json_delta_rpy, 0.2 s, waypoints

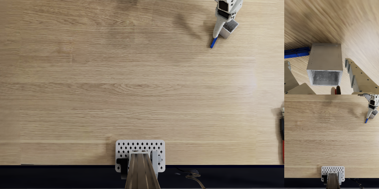R 154 238 27, 17 27 -95, -77 63 5, 66. Camera 492 -1 777, -16 1 -99, -3 100 1

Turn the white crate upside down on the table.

{"arm": {"position": {"x": 2.1, "y": 3.0, "z": 1.2}, "rotation": {"roll": 0.9, "pitch": -0.6, "yaw": 0.0}}}
